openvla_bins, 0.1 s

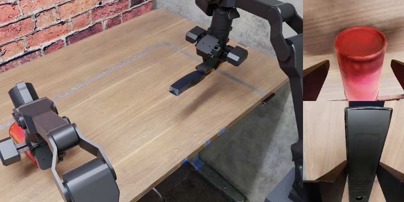R 189 -117 1049, -5 68 73, -76 -50 41, 33. L -314 127 910, -32 41 85, -82 33 -47, 86. Camera 724, 0 -76 -65

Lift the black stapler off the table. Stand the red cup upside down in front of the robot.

128 128 128 128 128 128 0 128 129 129 128 128 128 255
